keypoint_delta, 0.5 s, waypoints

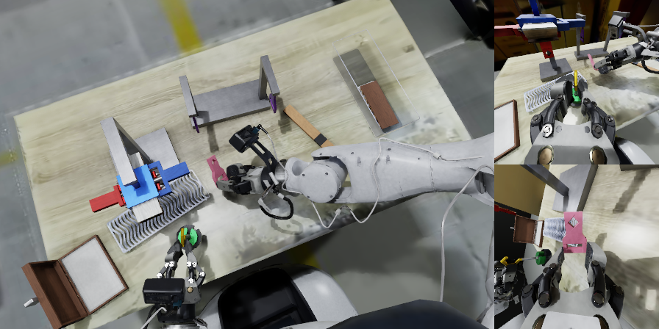R -52 840 191, -85 52 9, 46 67 59, 40. L -131 769 39, -3 10 99, 100 2 3, 6. Camera 908, 0 96 26, 100 0 0

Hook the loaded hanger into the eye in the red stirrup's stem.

R499500500518527524481474477 L479496532456488499468488493
